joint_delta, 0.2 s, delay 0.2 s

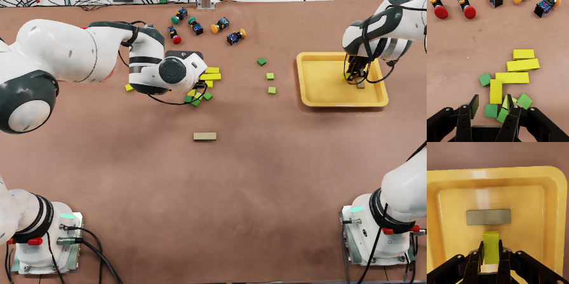R joints 8 20 -11 -130 11 151 81, 534 -559 41, -1 0 -100, -100 5 1, 27. L joints -56 27 11 -119 52 162 -89, 480 76 74, 48 -6 -88, -9 -100 2, 53. Camera -179 -14 1016, 41 0 -91, -2 -100 -1

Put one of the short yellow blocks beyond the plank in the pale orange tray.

R487524508509515515485473 L497575519562520526479499
